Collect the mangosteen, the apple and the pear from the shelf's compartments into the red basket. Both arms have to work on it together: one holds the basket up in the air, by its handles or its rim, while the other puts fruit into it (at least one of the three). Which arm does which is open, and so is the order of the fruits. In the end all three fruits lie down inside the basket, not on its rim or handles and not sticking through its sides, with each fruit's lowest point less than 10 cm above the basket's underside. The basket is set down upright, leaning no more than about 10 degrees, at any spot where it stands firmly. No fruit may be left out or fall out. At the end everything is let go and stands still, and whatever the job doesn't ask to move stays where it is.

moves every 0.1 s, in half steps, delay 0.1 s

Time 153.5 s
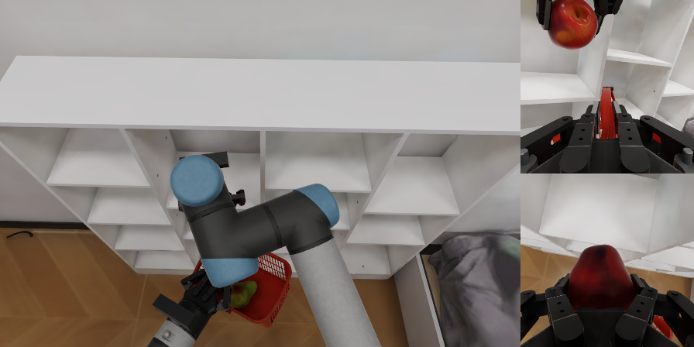C557 R478671338498594533599499511063 L482692311550513586586479453015

R502480484499510502490
R502488492
R501494498
R501494498
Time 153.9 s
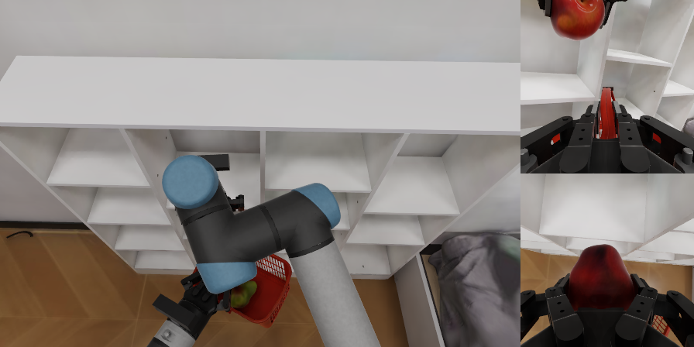C557 R479668335499595532600500504063 L482692311550513586586479453015

R501494498
R501494498
R501496498
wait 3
R502500499
R505502497498506501490
R508506494497514503490
R513512489494524507490
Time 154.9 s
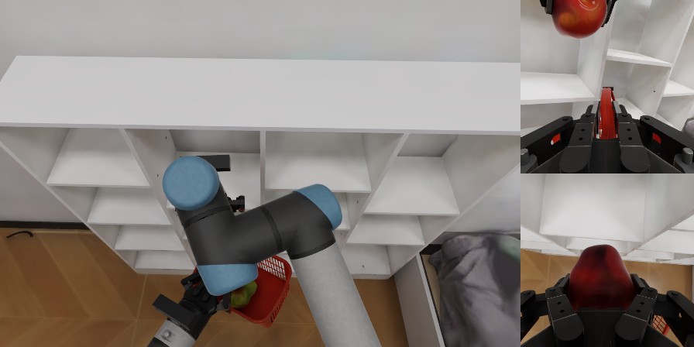C557 R479668334499595532600500502063 L482692311550513586586479453015

R518518486492532508490
R523522483489540510490
R524524479487544509490
R527528476487550509490
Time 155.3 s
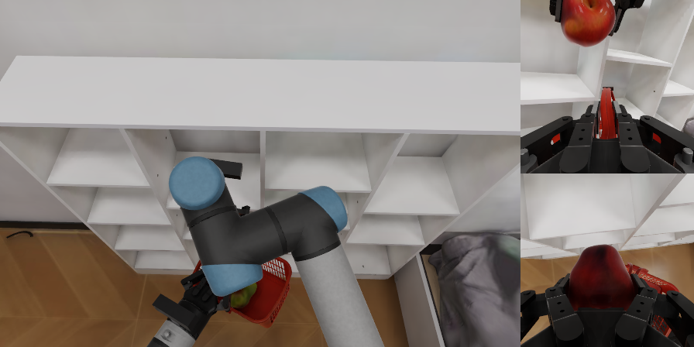C557 R482670331500596527598505482063 L482692311550513586586479453015

R530528473485554509490
R530530471485558509490
R531528467485560509490
R532530465486564507490
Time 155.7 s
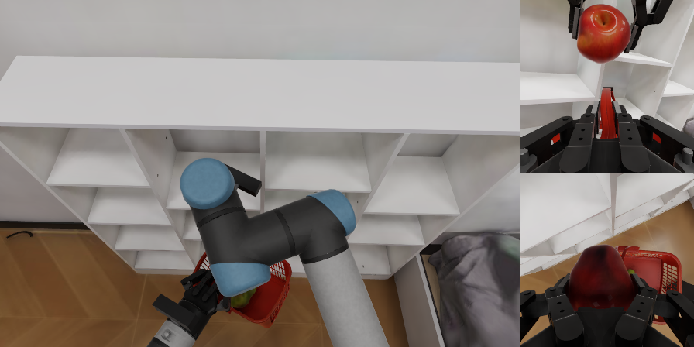C557 R487675326503598519586507449063 L482692311550513586586479453015

R532530465486564505490
R532528465484564504490
R530526464485562502490
R530526464487562501490
